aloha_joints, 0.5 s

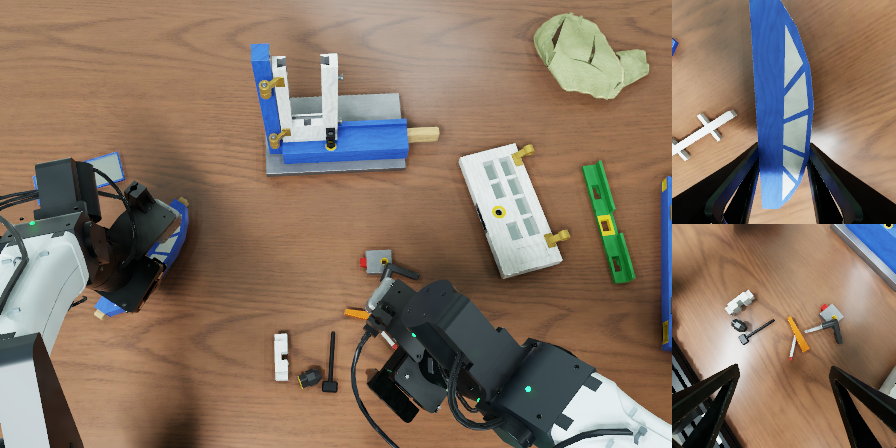R joints 49 66 32 -24 -2 -3, 180 -38 99, 33 41 -85, 78 -62 0, 91. L joints 11 92 46 -35 8 43, 278 290 41, 18 -9 -98, -53 -85 -2, 43. Camera 34 36 901, 34 0 -94, 0 -100 0
[0.196, 1.602, 0.800, -0.609, 0.132, 0.757, 0.47, 0.862, 1.159, 0.563, -0.420, -0.030, -0.045, 1.00]

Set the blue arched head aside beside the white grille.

[0.194, 1.660, 0.773, -0.555, 0.132, 0.756, 0.00, 0.862, 1.159, 0.563, -0.420, -0.030, -0.045, 1.00]
